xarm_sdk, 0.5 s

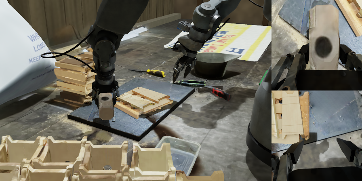R 380 -73 125, 32 -7 -94, -23 -97 0, 79. L 532 266 94, 22 -26 -94, -78 -62 -1, 52. Camera -52 1023 551, 47 -79 -38, -86 -51 0
right.set_servo_cartesian([380.3, -73.1, 125.4, -179.9, -19.3, -13.3])
right.set_gripper_position(659)
left.set_servo_cartesian([532.4, 265.6, 94.3, -179.4, -19.6, -51.5])
left.set_gripper_position(439)

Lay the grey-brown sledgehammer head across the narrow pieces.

right.set_servo_cartesian([380.3, -73.0, 125.4, -180.0, -19.4, -13.4])
right.set_gripper_position(664)
left.set_servo_cartesian([522.3, 200.9, 103.0, -180.2, -19.4, -66.0])
left.set_gripper_position(91)
